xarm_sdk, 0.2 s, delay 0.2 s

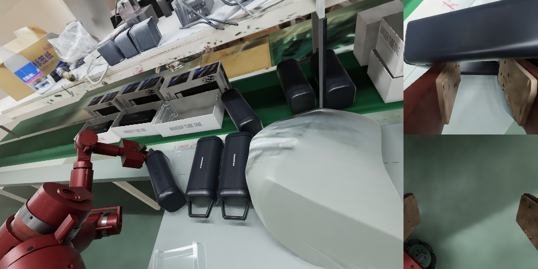R 448 -409 -231, 36 0 -93, 2 -100 0, 74. L 422 773 73, 49 -20 -85, -39 -92 0, 27. Base. Head 46 56. Camera 341 46 628, 33 68 -66, 59 -69 -42
right.set_servo_cartesian([447.7, -409.1, -230.8, 179.9, -21.2, 0.9])
right.set_gripper_position(849)
left.set_servo_cartesian([421.8, 773.3, 73.5, -179.9, -31.8, -22.8])
left.set_gripper_position(314)
base.move(0.0, 0.0, 0.0)
head.move(45.9, 56.0)

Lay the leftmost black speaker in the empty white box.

right.set_servo_cartesian([447.7, -409.1, -230.7, 179.9, -21.2, 0.9])
left.set_servo_cartesian([421.1, 772.9, 76.5, -179.6, -31.5, -23.7])
left.set_gripper_position(780)
head.move(45.8, 55.9)
